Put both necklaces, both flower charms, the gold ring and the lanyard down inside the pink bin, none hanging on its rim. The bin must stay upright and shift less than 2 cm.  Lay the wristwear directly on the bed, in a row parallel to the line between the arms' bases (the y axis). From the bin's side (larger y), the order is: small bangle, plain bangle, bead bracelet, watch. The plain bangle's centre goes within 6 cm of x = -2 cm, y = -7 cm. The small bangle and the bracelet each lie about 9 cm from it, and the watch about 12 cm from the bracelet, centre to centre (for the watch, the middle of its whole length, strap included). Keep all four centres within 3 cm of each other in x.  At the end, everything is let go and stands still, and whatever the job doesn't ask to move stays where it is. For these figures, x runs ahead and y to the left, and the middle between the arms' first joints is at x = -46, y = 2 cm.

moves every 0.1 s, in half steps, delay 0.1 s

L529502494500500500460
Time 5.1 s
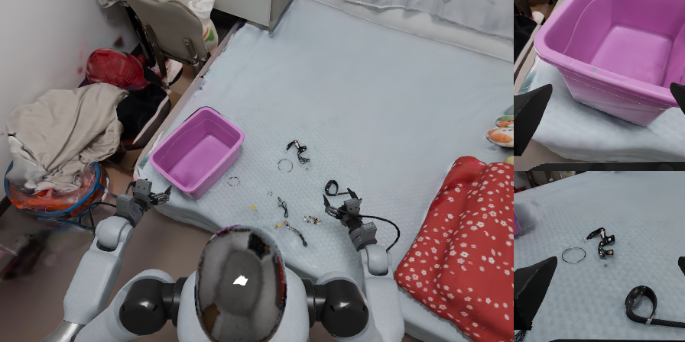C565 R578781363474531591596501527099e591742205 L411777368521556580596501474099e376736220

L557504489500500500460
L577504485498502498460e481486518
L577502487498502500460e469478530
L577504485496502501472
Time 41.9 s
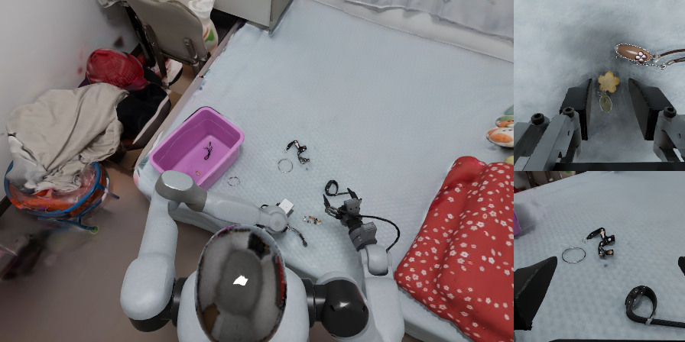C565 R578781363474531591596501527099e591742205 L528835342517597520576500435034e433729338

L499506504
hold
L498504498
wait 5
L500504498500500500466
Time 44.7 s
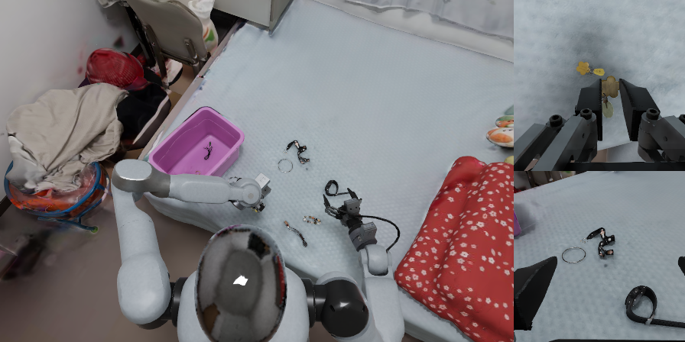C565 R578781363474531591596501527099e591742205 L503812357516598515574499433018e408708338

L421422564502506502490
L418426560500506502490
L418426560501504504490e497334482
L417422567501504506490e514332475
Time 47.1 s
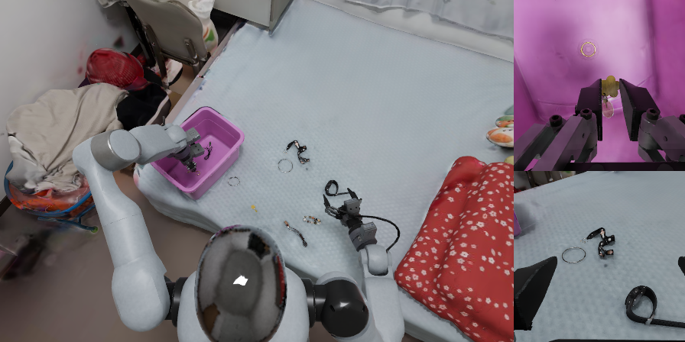C565 R578781363474531591596501527099e591742205 L434811395509599506563499422018e410666337

L484560511
L488554512
L492538512
L496530511
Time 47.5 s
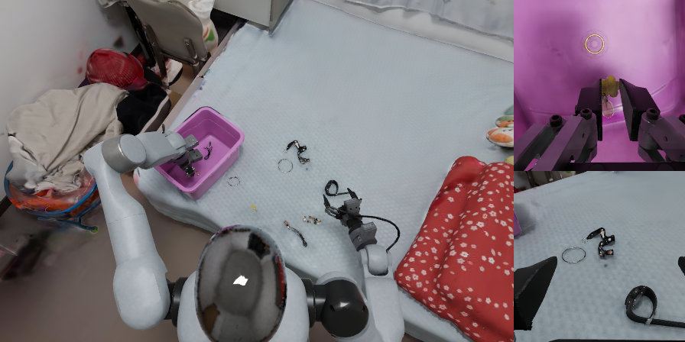C565 R578781363474531591596501527099e591742205 L431823395509599506563499422018e410676339

L498524511
L501522508
L502516510
L504512509
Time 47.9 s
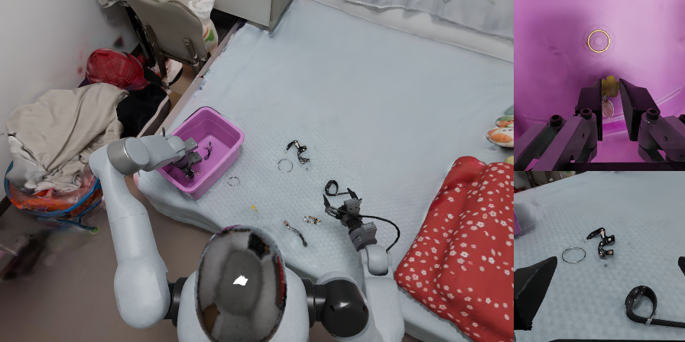C565 R578781363474531591596501527099e591742205 L429829396508599506563499422018e411681340

L504510509
L504510509
L504510509e494516499
L505510507e491516498
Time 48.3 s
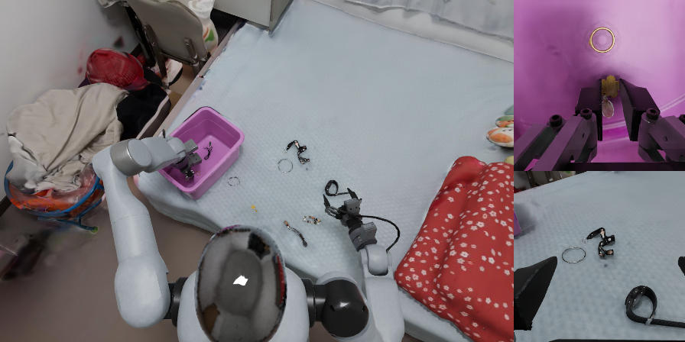C565 R578781363474531591596501527099e591742205 L429832396508599506562500422018e411684341

L503504507
L501498508
L504494509
L503494507
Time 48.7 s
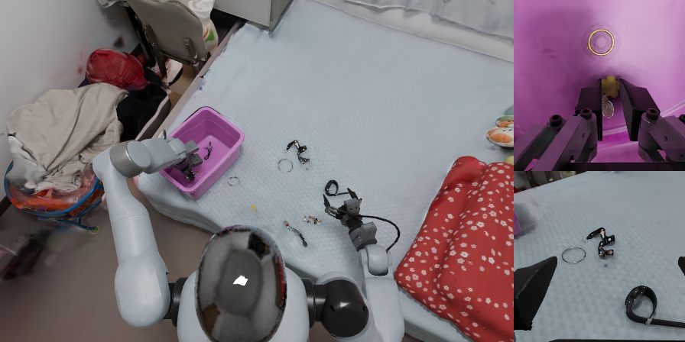C565 R578781363474531591596501527099e591742205 L429834396508599506562499422018e410686341

L503494507
L501496506
L501496504
L501496504
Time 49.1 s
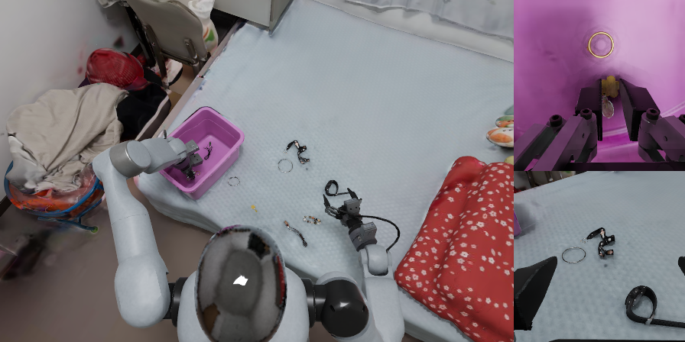C565 R578781363474531591596501527099e591742205 L430833396508599506562500422018e410686341

hold
hold
hold
L500500500500500500517
L500500500500500500517
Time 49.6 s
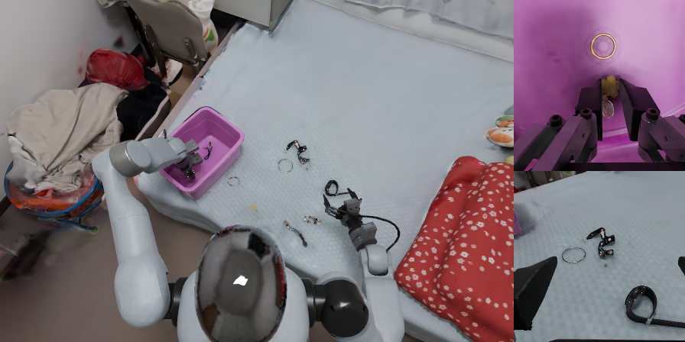C565 R578781363474531591596501527099e591742205 L430833397508599507562500422018e410686341

L500500500500500500514
L500500500500500500505
hold
hold
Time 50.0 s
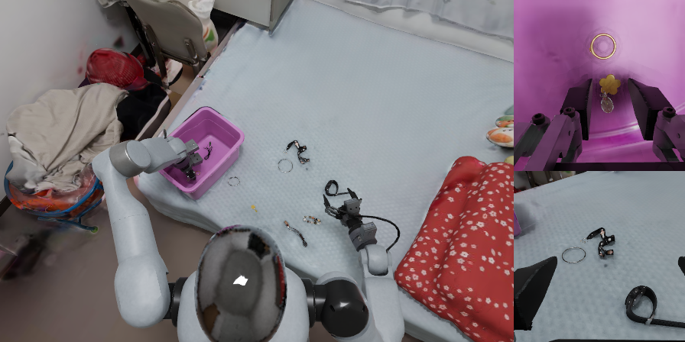C565 R578781363474531591596501527099e591742205 L430833397508599507562500422033e410685341

hold
L502480500
L502460500
L506432499500496500500
L511414494500492498500
L521396492502484498500
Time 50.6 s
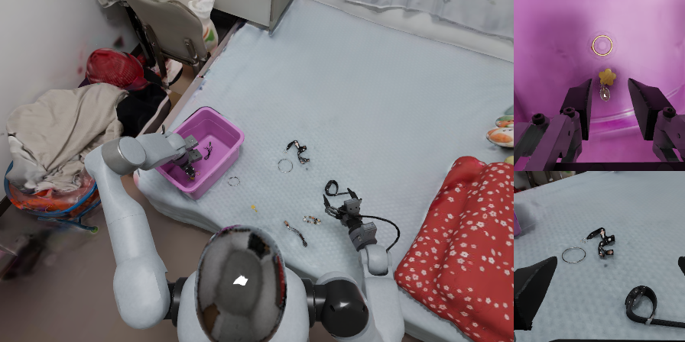C565 R578781363474531591596501527099e591742205 L430823397508599507564500423033e408677339

L526388489502476498500
L537388483500472498500
L539390480500470498500
L550396474502468498500
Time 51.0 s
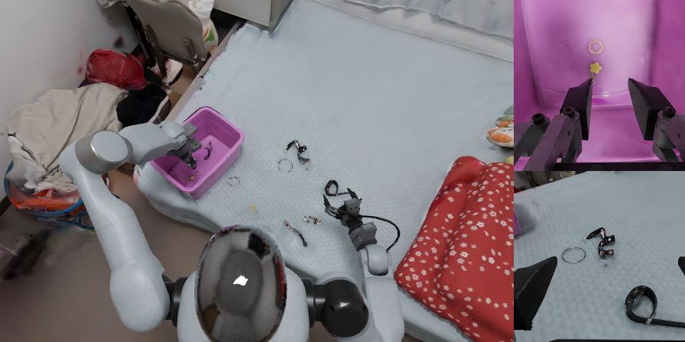C565 R578781363474531591596501527099e591742205 L435800395507599509578500437033e405660332

L555400469502466498500e520416464
L564426461502470498500e542422474
L558450463502474502500
L557478455498478502500
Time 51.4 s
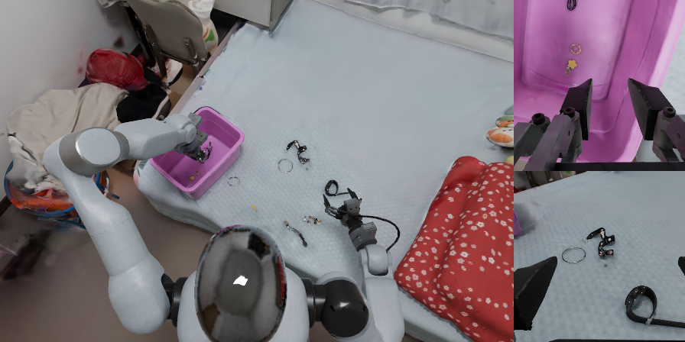C565 R578781363474531591596501527099e591742205 L447781390507599513591499459033e408645326

L562490460500478500500
L564506461502478500500
L560516460500480502500
L557526459500480502500e448570526
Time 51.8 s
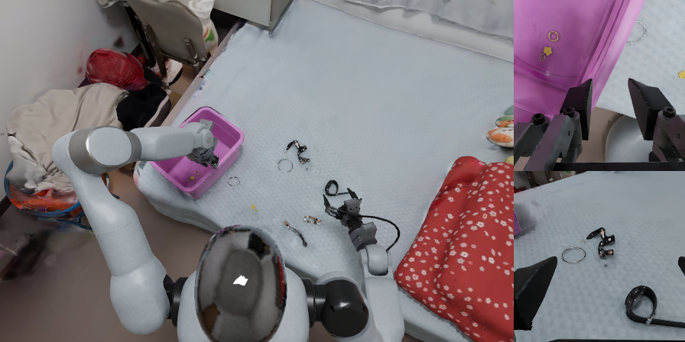C565 R578781363474531591596501527099e591742205 L459780383504599515597500476033e413643326

L556532463500480500500e383642537
L557544457497478494500
L564544461499480494500
L556546463500480498500e491606530
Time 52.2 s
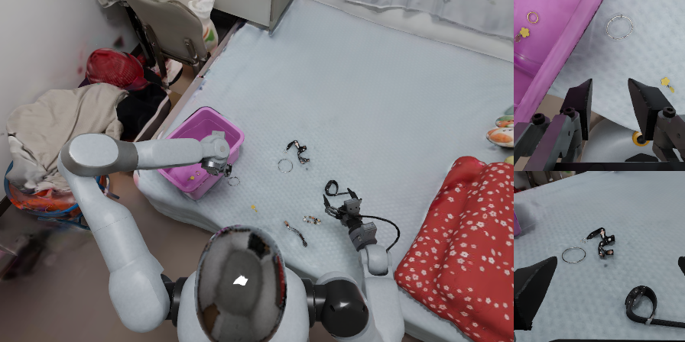C565 R578781363474531591596501527099e591742205 L470786377501599517600501492033e402662332

L551550466498480498500e508592529
L551552466498482498500
L547552471500484500500
L544554473500486500500e522588520
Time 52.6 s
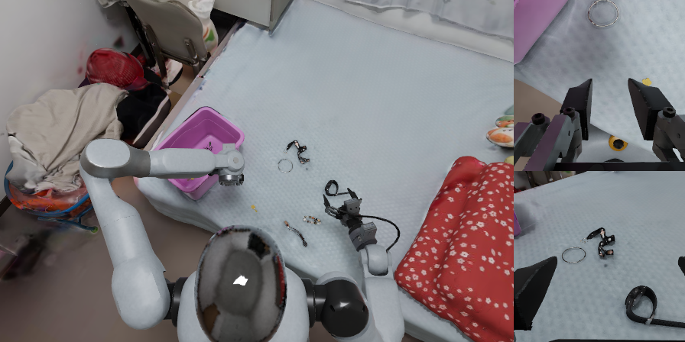C565 R578781363474531591596501527099e591742205 L480795371499598517600500506033e404680337

L542556474498486500500e515604513
L543560469498486498500
L544558475500490498500
L540560476e525588501
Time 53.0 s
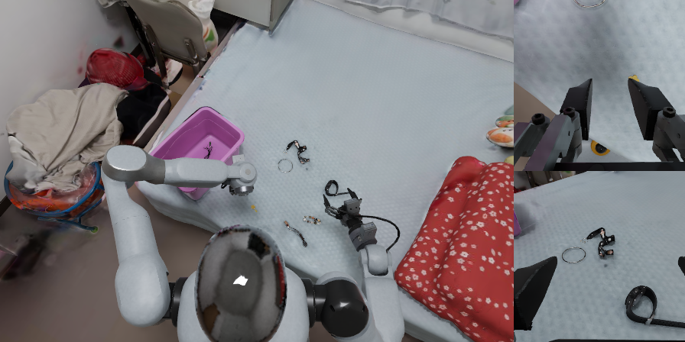C565 R578781363474531591596501527099e591742205 L488806366497598518599500516033e409695340

L533558480e517596495
L523540479
L522530488
L521532492
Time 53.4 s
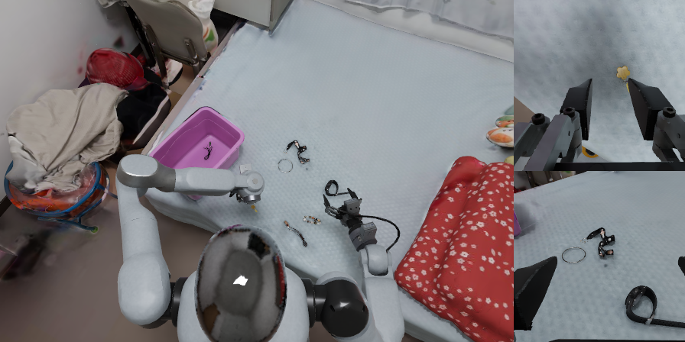C565 R578781363474531591596501527099e591742205 L494815363497598517599500517033e413709340

L520536486e515552491
L512530490e508552488
L508518488
L507514495
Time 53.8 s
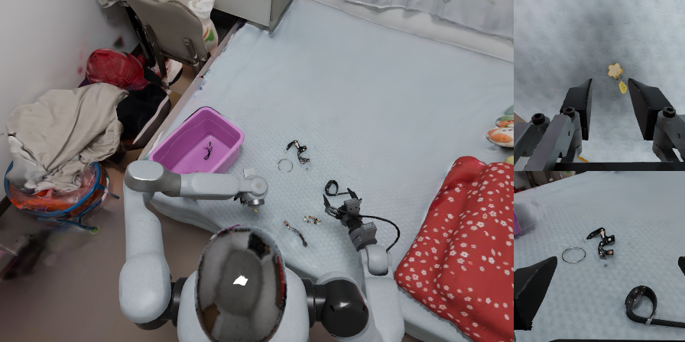C565 R578781363474531591596501527099e591742205 L497821362497598517599500517033e416715339

L509516496
L509518492
L505518493
L507518493e507524493
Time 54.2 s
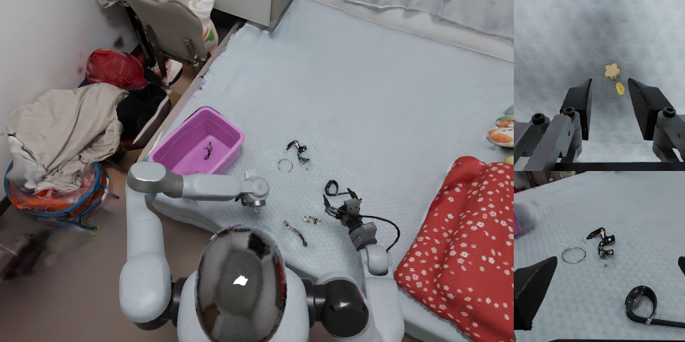C565 R578781363474531591596501527099e591742205 L498823362498598518598499517033e417717339

L507518493e507526493
L507512493
L504506497
L504502497
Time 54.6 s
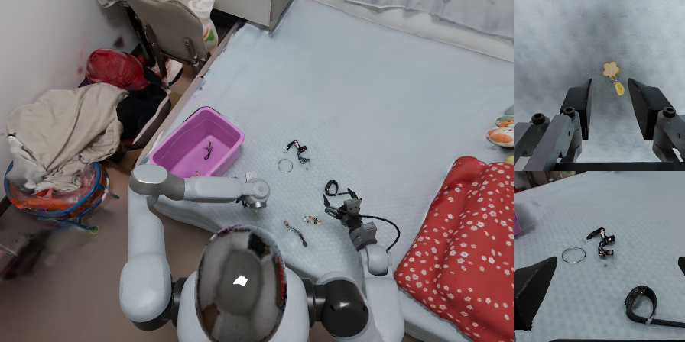C565 R578781363474531591596501527099e591742205 L499825361497598517598500517033e418720338

L503502495
L503502495
L503502495
L501502496
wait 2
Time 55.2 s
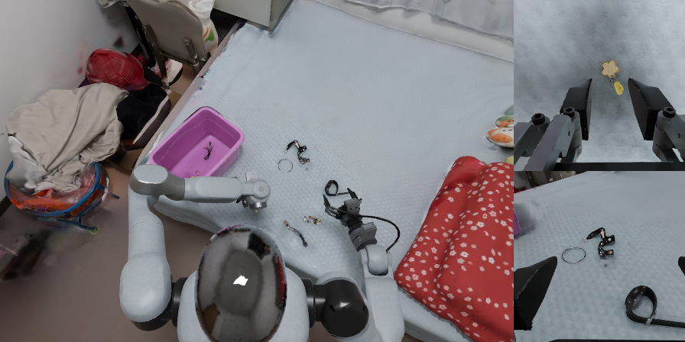C565 R578781363474531591596501527099e591742205 L499826361497598517598500517033e418721338

hold
L502518502
L503530504
L498534502
L497526505
L497520505
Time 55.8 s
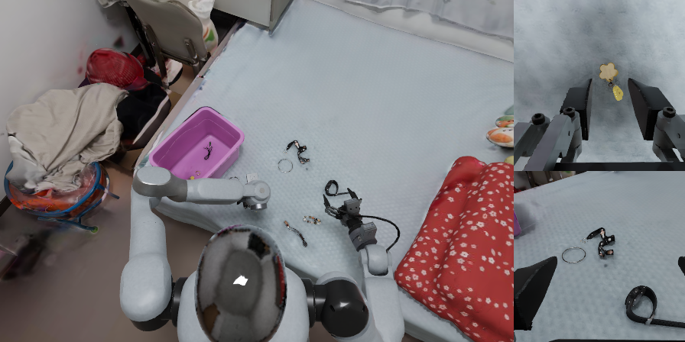C565 R578781363474531591596501527099e591742205 L500831361498598517598499517033e419723338

L499518504
L498516502e503518493
L498516502e502520491
L498516502
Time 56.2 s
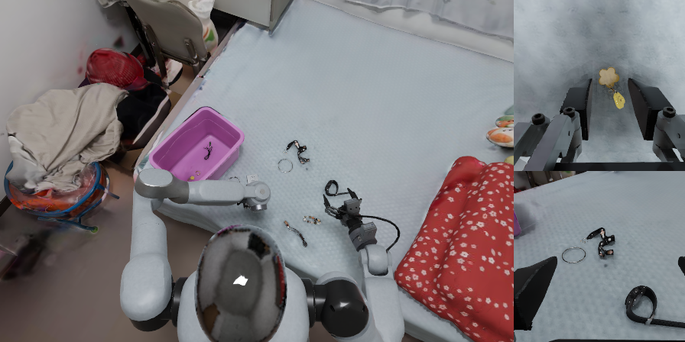C565 R578781363474531591596501527099e591742205 L500834362498598517599499517033e420725337

L497512505
L498506502
hold
hold
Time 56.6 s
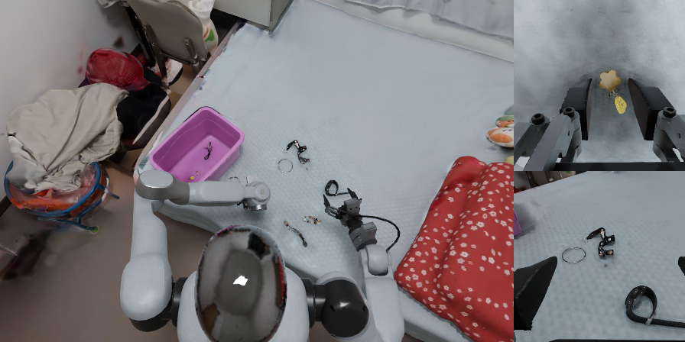C565 R578781363474531591596501527099e591742205 L500836362497598517598499517034e420727336

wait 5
L500504500500500500466
L500504500500500500466
L500502498500500500477
L498502498500500500483
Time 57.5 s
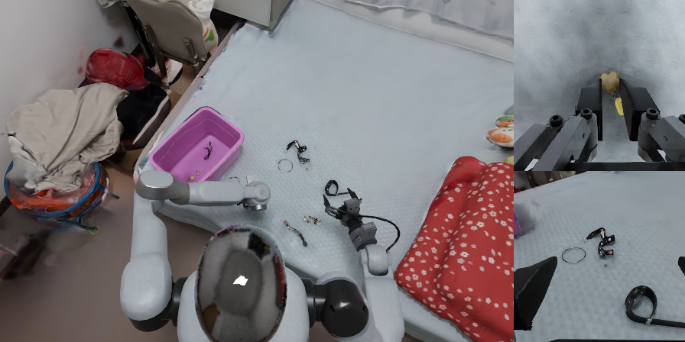C565 R578781363474531591596501527099e591742205 L500836362498598517598499517018e420727336

L498502498500500500483
L500502498500500500483
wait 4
L494482501
L491464504
L479432520
L473412530502502500490
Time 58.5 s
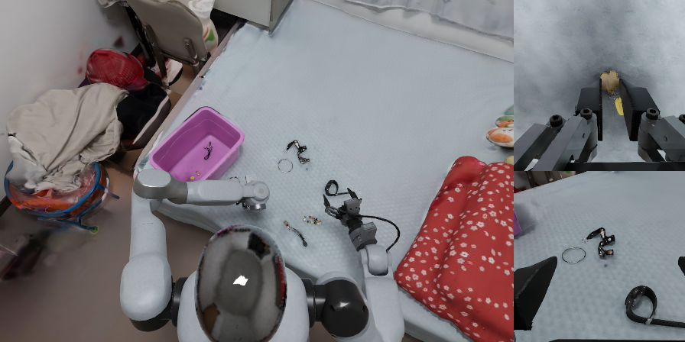C565 R578781363474531591596501527099e591742205 L498832362497599517599500517018e418724337

L462398538
L458392538502504500490
L453392543502504500490e446448492
L452394546502506500490e447452488
